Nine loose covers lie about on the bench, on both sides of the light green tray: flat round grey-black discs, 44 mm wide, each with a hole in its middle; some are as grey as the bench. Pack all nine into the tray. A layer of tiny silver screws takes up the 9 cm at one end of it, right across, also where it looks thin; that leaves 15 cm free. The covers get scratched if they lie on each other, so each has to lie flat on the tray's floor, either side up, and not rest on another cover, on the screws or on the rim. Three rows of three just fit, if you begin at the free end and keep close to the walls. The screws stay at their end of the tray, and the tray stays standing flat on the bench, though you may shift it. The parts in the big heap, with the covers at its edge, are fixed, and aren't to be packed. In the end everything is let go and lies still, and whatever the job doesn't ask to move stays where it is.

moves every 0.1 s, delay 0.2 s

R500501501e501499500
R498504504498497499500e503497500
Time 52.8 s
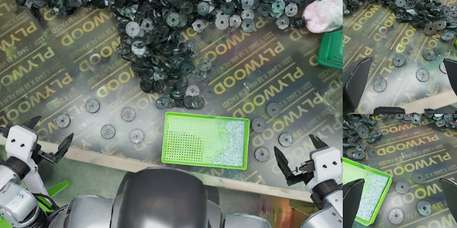C584 R574666253475558577596503529082e569664190 L439668263541557571588496453082e433668202

R496509509496493499500e507493501
R494514513494490498500e511488502
R492520516493489498500e513485503
R490525517492488499500e514482503
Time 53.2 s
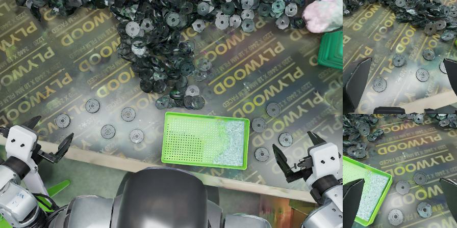C584 R573668255472560575594503533082e571662190 L439668263541557571588496453082e433668202

R489530517492490501500e514479505
R491534516492493503500e514477506
R494538513491498503500e514476507
R500540509490503503500e513475509
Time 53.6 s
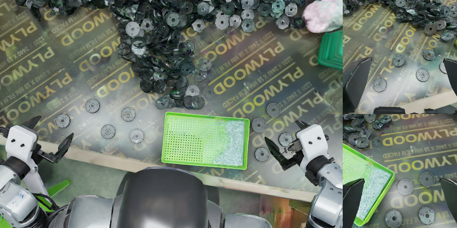C584 R571677260464568564590506544082e576655191 L439668263541557571588496453082e433668202

R508542503490508502500e511475510
R518542498490513500500e509476509
R528540493491517496500e507478510
R536535489491520493500e506480510
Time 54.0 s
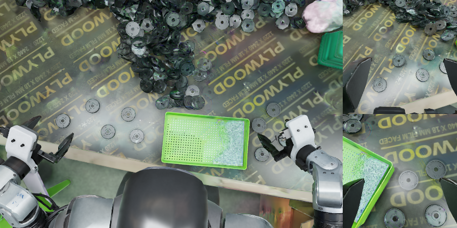C584 R571690262465576555590512541082e580647194 L439668263541557571588496453082e433668202

R540529486492520491500e504482509
R539521486494518491500e503485508
R534514487496515491500e502489506
R524507492498510494500e501493504
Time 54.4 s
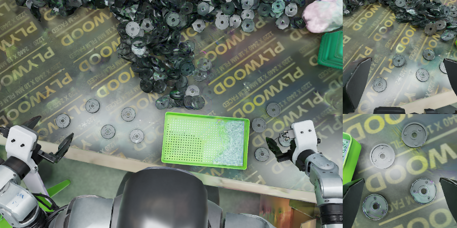C584 R584705257485585550598507518082e582639197 L439668263541557571588496453082e433668202

R513502498499505497500e501496502
R506499501
R503497503
R502497503
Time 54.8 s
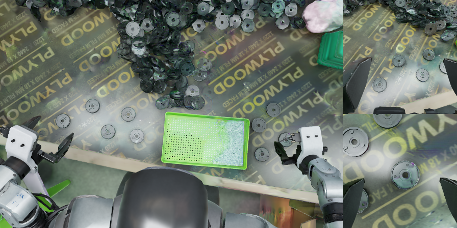C584 R591708253495588547600502507082e583637199 L439668263541557571588496453082e433668202

R502497503
R503497503
R502497503
R501498503
R501498502
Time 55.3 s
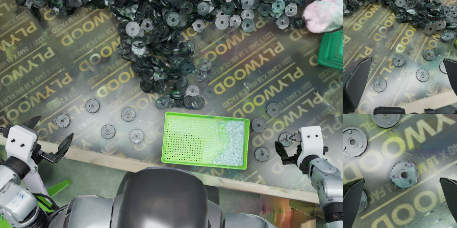C584 R591708253495588547600501507082e583637199 L439668263541557571588496453082e433668202

hold
hold
hold
hold
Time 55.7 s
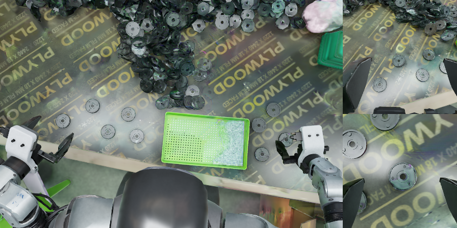C584 R591708254496588548600501507082e583637199 L439668263541557571588496453082e433668202

L498506501499503502490
L496511502498507503490
L495516502497510505494
L493516502497509505500
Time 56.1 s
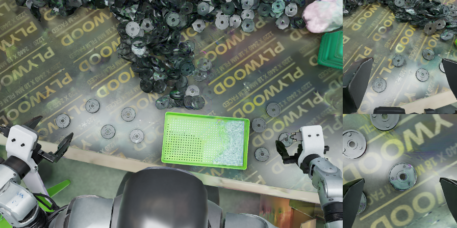C584 R591708254496588548600501507082e583637199 L439669263542558570587496451076e433668201

L494516502497510506489e494486491
L494516502497510506489e491483491
L496514503497511505493
L496513505499510504500
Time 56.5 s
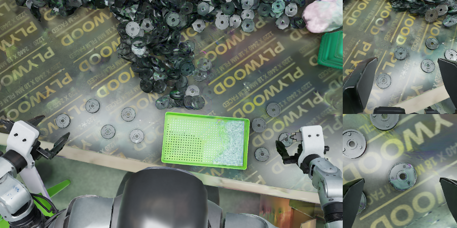C584 R591708254496588548600501507082e583637199 L437675263545564562582498443066e433666200

L495514504498510505500
L494516502497510505500e491486501
L494515502497511506500e489483502
L495514503497511505500
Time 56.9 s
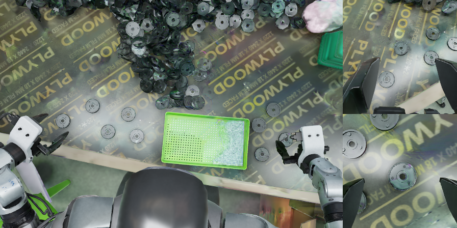C584 R591708254496588548600501507082e583637199 L435681264549568555575500434062e430663199

L496513504499510504500
L495514503498510505500
L494515503498510505500e492489509
L494514503497510506500e490486510
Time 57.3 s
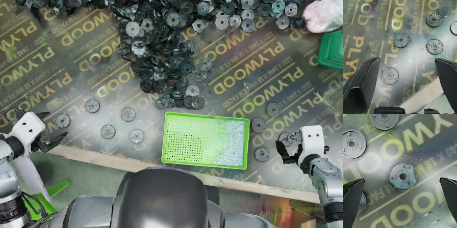C584 R591708254496588548600501507082e583637199 L434686265551573546566501425062e427658201

L494514503498510505500
L495514503498510504500
L494514503498510505500
L493514502497510505500
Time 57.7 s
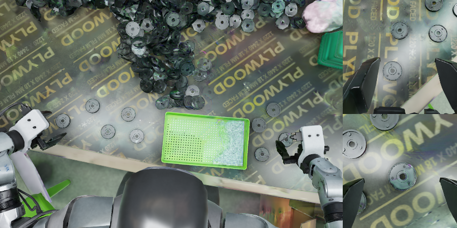C584 R591708254496588548600501507082e583637199 L432692265551577537557501418062e425655204

L493514502497510505500e494490515
L494514502497510505500e494489515
L495512503498509504500
L497511503499507502500
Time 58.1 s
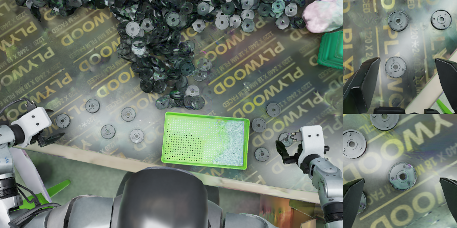C584 R591708254496588548600501507082e583637199 L430698266550582527547500412062e423655209

L496509503499507503500
L496505501499505503500
L496504501500504503500e497492507
L496504502500503502500e497492507
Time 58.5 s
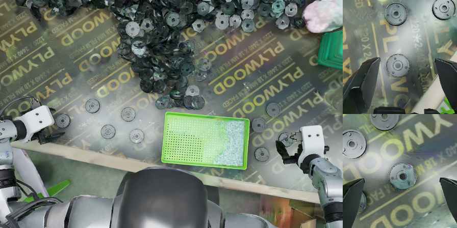C584 R591708254496588548600501507082e583637199 L429702267551583522540500408062e423654213

L497504504
L498505504501502500500
L497503504
L497503503500502502500
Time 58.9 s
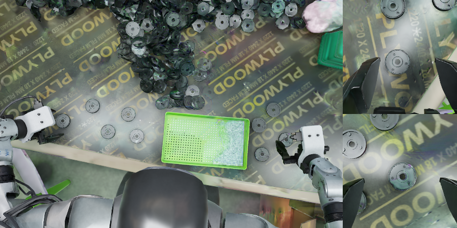C584 R591708254496588548600501507082e583637199 L428705266549585518536499407062e422653216

L497503502
L498503503500502501500
L497502503e499496506
L498502502e499495506
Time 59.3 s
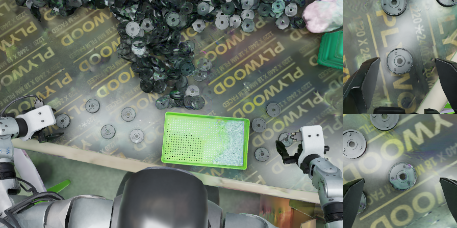C584 R591708254496588548600501507082e583637199 L427707267548586517535499406062e422654217

L498500502501501500500
L499500504
L498499505502501501500
L498500504
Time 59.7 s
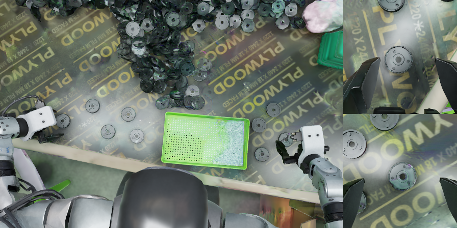C584 R591708254496588548600501507082e583637199 L426708266548586515533498406062e422653219

L498501503501502501500
L498501504
L498501503
L498501502500501501500
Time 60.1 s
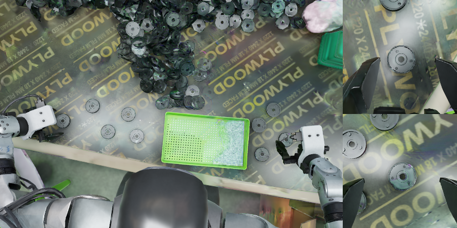C584 R591708254496588548600501507082e583637199 L426709267548586515533498405062e423654220

L498500503
L498499503
L499499502e499495503
L499498502e499495503
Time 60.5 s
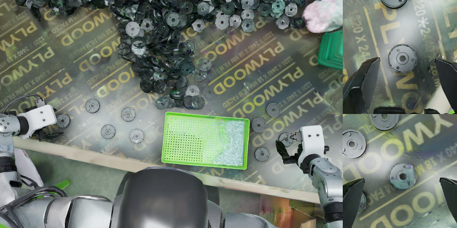C584 R591708254496588548600501507082e583637199 L426710267547587514532498405062e423654221

L500496504
L500496504
L499496504
L499497504
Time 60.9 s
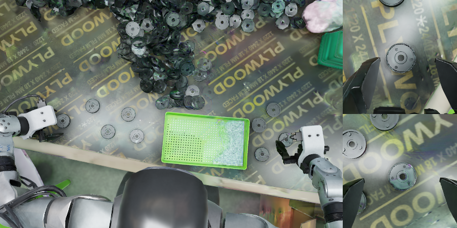C584 R591708254496588548600501507082e583637199 L426711267547587513531497405062e423654221

L500498502
hold
hold
hold
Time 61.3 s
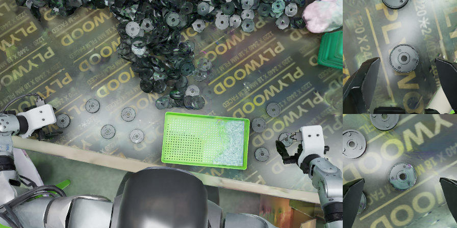C584 R591708254496588548600501507082e583637199 L425710268548587514531499405062e423654222

hold
L500507500
L500513500
L499518500
L499520498
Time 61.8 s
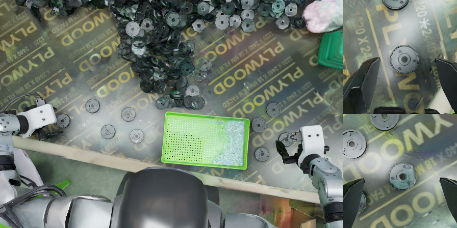C584 R591708254496588548600501507082e583637199 L426710269548586515531499405062e423654222

L499520498
L499516497
L499513496
L500510497
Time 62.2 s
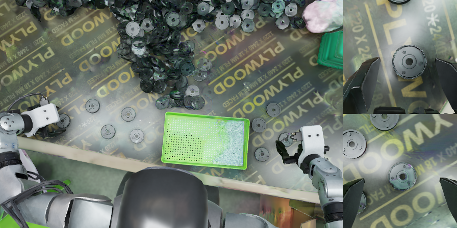C584 R591708254496588548600501507082e583637199 L426716269548586516531500405062e425658225

L501508497
L501507498
L501505498499501500466
L502504499499501500466
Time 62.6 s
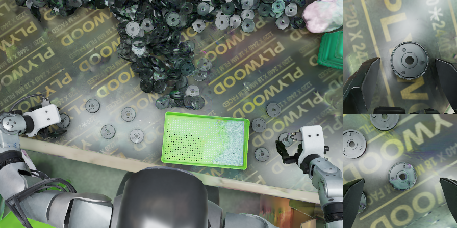C584 R591708254496588548600501507082e583637199 L425718269547587515532499405062e426660226

L502503498499501500479
L502503498499501500487
L502503498499501500487
L502503497499501500487
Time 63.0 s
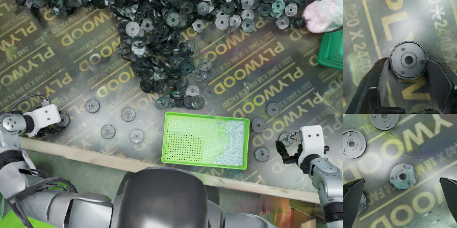C584 R591708254496588548600501507082e583637199 L425719269547587516531500405042e426660227

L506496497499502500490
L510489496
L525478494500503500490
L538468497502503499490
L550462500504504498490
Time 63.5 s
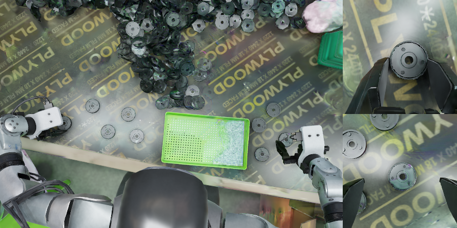C584 R591708254496588548600501507082e583637199 L427718266547588511529497404042e425657223

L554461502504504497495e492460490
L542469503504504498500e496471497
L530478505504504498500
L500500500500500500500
